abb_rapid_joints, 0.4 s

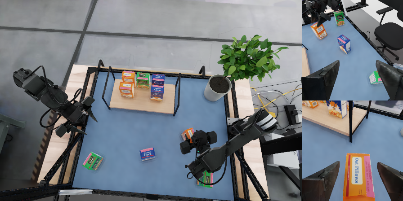R joints 39 103 68 -75 48 115, -63 -186 130, 71 31 -63, 40 -92 1, 61. L joints -30 43 66 -62 0 0, -108 282 321, -40 -68 -61, -86 51 -1, 60. Camera -269 26 1016, 39 2 -92, 7 -100 2
T_ROB_R: MoveAbsJ [39.3,103.1,67.8,-74.7,48.2,114.5], vmax, fine, tool0;
T_ROB_R: g_MoveTo 60.6;
T_ROB_L: MoveAbsJ [-29.8,42.6,66.3,-62.3,0.3,0.2], vmax, fine, tool0;
T_ROB_L: g_MoveTo 59.9;

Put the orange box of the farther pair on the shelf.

T_ROB_R: MoveAbsJ [39.2,105.7,64.1,-68.2,48.0,114.2], vmax, fine, tool0;
T_ROB_R: g_MoveTo 54.7;
T_ROB_L: g_MoveTo 60.6;
